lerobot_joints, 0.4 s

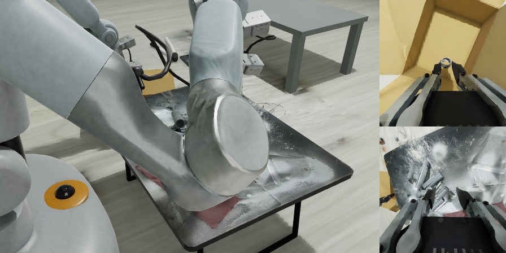R joints -12 62 -22 98 137 -26 87, 513 -39 372, 26 20 -94, -19 -95 -26, 49. L joints -17 -36 107 -60 -116 18 -1, 490 536 139, 28 7 -96, 4 -100 -6, 24. Camera 28 -651 823, 44 72 -54, 85 -52 0
{"right_j1.pos": -11.6, "right_j2.pos": 62.2, "right_j3.pos": -22.2, "right_j4.pos": 98.5, "right_j5.pos": 136.5, "right_j6.pos": -25.6, "right_j7.pos": 86.8, "right_grip.pos": 53, "left_j1.pos": -17.2, "left_j2.pos": -35.7, "left_j3.pos": 107.3, "left_j4.pos": -59.9, "left_j5.pos": -116.2, "left_j6.pos": 18.0, "left_j7.pos": -0.9, "left_grip.pos": 26}

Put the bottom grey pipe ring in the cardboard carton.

{"right_j1.pos": -4.6, "right_j2.pos": 69.2, "right_j3.pos": -27.0, "right_j4.pos": 85.0, "right_j5.pos": 141.6, "right_j6.pos": -21.2, "right_j7.pos": 87.6, "right_grip.pos": 52, "left_j1.pos": -7.9, "left_j2.pos": -42.8, "left_j3.pos": 106.7, "left_j4.pos": -47.2, "left_j5.pos": -118.1, "left_j6.pos": 14.9, "left_j7.pos": 1.5, "left_grip.pos": 7}
